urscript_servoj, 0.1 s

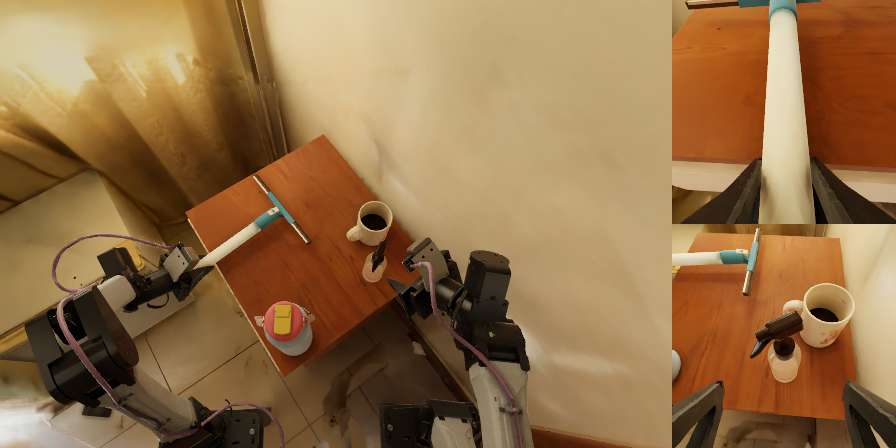R joints -8 58 46 -36 -34 -32, 284 -173 208, 62 48 -62, 62 -79 0, 73. L joints 31 116 55 -18 60 79, 362 278 30, 52 -69 -50, -80 -60 -1, 27. Camera 78 -18 927, 39 -2 -92, -3 -100 2
servoj([-0.1322, 1.0173, 0.8047, -0.6341, -0.5916, -0.5624]) # right
rq_move(46) # right
servoj([0.5398, 2.0293, 0.9567, -0.3193, 1.0413, 1.3716]) # left
rq_move(177) # left

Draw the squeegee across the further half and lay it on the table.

rq_move(45) # right
servoj([0.5459, 2.0471, 0.9313, -0.2585, 0.9888, 1.3645]) # left
rq_move(255) # left
